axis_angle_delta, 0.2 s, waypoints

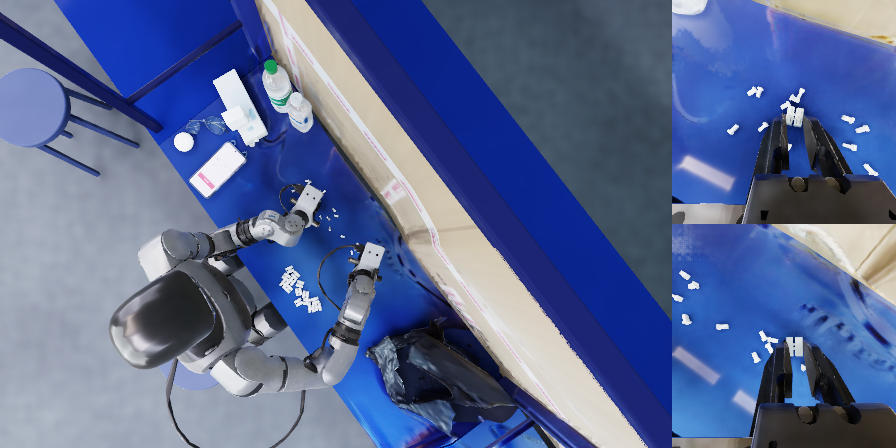R 347 -123 12, 44 32 -84, 57 -82 -1, 16. L 317 87 11, 59 26 -77, 40 -92 0, 17. Camera 294 -46 1003, 3 4 -100, 81 -59 0

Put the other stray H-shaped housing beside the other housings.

right position: -0.2 0.0 0.6; rotation: -0.77 0.63 0.02 0.6; gripper: 0.7
left position: -0.1 0.2 0.6; rotation: 0.37 0.92 0.11 0.6; gripper: 0.6
